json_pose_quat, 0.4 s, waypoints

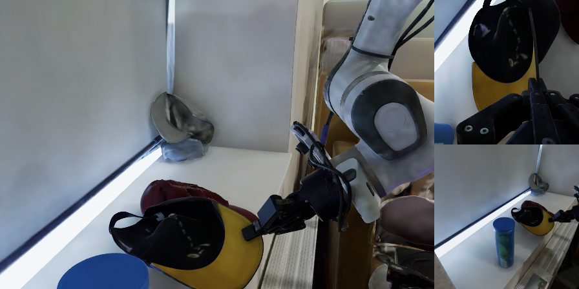R 446 -12 94, 81 20 -55, -24 -74 -62, 2. Camera 313 509 420, 33 -89 -30, -94 -35 0
{"arm": {"position": [0.446, -0.012, 0.094], "rotation": [0.245, -0.842, 0.262, -0.403], "gripper": 0.002}}

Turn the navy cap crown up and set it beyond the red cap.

{"arm": {"position": [0.454, -0.053, 0.145], "rotation": [0.142, -0.851, 0.112, -0.494], "gripper": 0.000}}
